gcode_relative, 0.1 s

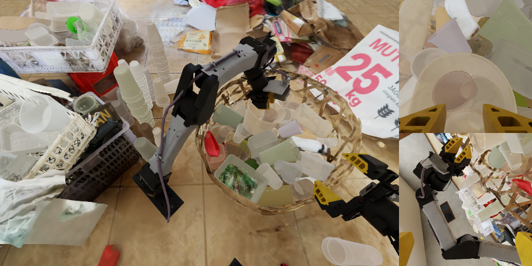R 314 -132 466, 41 86 -31, -52 -5 -85, 87. L 503 115 346, 20 -60 -77, -98 -12 -16, 30. Camera 0 0 860, 37 36 -86, 70 -72 0

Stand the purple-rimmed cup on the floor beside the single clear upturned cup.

T1 G91 G1 X0.0 Y0.0 Z0.0 A0.0 B0.0 C0.0 S87.9
T2 G91 G1 X1.3 Y-3.9 Z-6.1 A0.3 B0.8 C0.4 S24.0
